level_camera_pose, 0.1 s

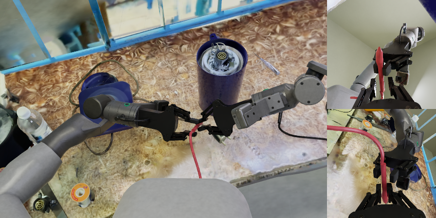R 27 678 397, -90 43 -5, -31 -59 75, 11. L 9 663 383, 95 -7 -32, 17 -72 67, 25. Camera 845, -8 83 55, 100 9 0
R507670349410543495469441575011 L502666346595493468517428567025

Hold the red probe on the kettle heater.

R507670349410543495468441575000 L503666345595493468517428567011
